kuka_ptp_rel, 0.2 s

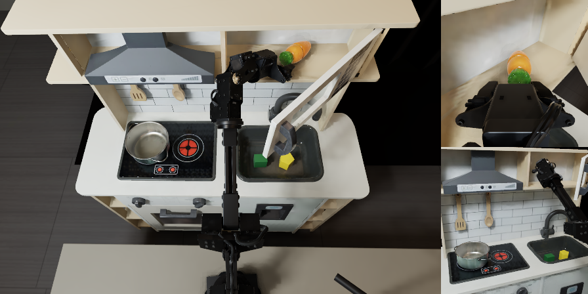R joints -4 15 -44 -44 70 41, 424 -130 281, 59 -69 -42, -76 -65 2, 44. Camera 0 -1 736, 46 1 -89, -6 -100 -4

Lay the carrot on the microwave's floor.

PTP_REL {A1 1.32, A2 -1.61, A3 0.48, A4 -0.79, A5 1.11, A6 0.20}
GRIP(44.7)
